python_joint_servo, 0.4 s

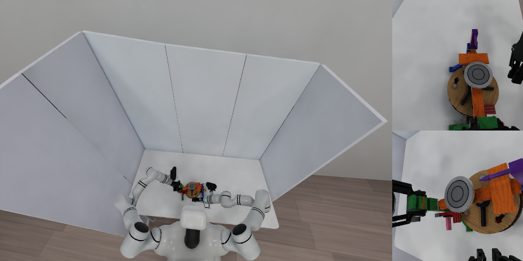R joints 42 80 -156 -106 -127 -27 259, 260 0 107, 16 62 -77, 1 -78 -63, 17. L joints -39 -89 103 82 103 83 -128, 347 111 161, 3 -47 -88, -100 -6 0, 30. Camera -51 -41 1334, 63 2 -77, 2 -100 -2
right.servo_j([0.740, 1.400, -2.725, -1.845, -2.217, -0.472, 4.529])
right.gripper.move(0.017)
left.servo_j([-0.685, -1.562, 1.806, 1.439, 1.804, 1.450, -2.228])
left.gripper.move(0.030)

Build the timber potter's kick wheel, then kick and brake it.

right.gripper.move(0.016)
left.servo_j([-0.671, -1.561, 1.797, 1.428, 1.789, 1.444, -2.208])
left.gripper.move(0.043)
